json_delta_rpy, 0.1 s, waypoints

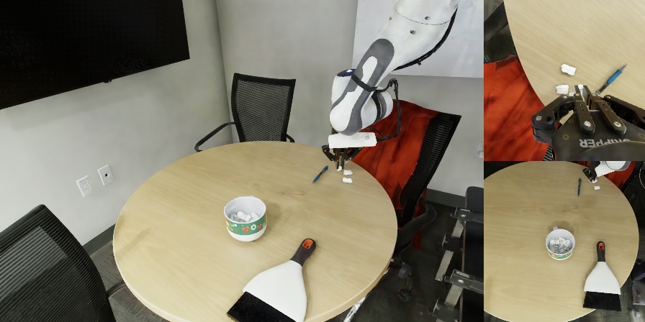R 552 -307 55, 4 -14 -99, 88 48 -3, 12. Camera 311 581 587, 53 -69 -48, -82 -57 -10

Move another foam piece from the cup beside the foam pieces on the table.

{"arm": {"position": {"x": 9.6, "y": -0.9, "z": -16.2}, "rotation": {"roll": 0.5, "pitch": -1.3, "yaw": -0.7}, "grip": 0.00}}
